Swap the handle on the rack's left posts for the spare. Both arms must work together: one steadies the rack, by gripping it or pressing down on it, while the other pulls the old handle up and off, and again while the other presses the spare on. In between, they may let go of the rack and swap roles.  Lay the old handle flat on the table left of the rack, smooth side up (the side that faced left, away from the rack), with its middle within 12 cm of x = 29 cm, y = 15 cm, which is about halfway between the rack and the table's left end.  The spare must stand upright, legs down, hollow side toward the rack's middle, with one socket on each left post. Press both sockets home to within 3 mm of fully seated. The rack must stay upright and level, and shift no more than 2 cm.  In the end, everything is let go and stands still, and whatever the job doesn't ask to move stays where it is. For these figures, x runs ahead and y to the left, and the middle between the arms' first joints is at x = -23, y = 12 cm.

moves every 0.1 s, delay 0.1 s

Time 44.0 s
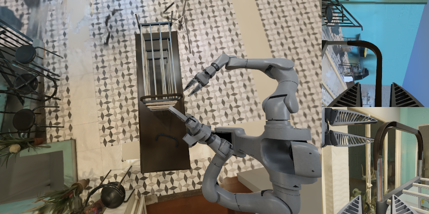C582 R542689301426501432432498574039e684675328 L512658272422504562496400500041e571682147

R500497501
hold
hold
hold
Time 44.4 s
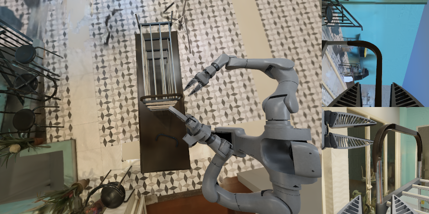C582 R542688301426500433433499574039e684674328 L512658272422504562496400500041e571682147

hold
hold
hold
hold
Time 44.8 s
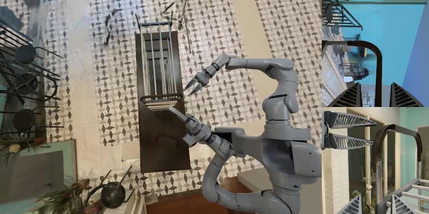C582 R542688301426500433433499574039e684674328 L512658272422504562496400500041e571682147

hold
hold
hold
hold
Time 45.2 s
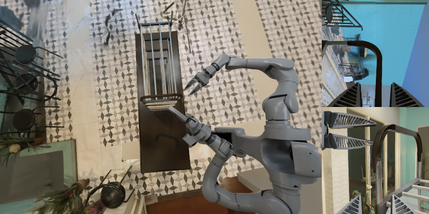C582 R542688301426500433433499574039e684674328 L512658272422504562496400500041e571682147

hold
hold
hold
hold
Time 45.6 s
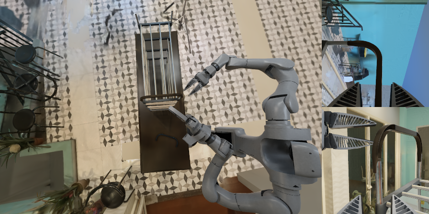C582 R542688301426500433433499574039e684674328 L512658272422504562496400500041e571682147

done
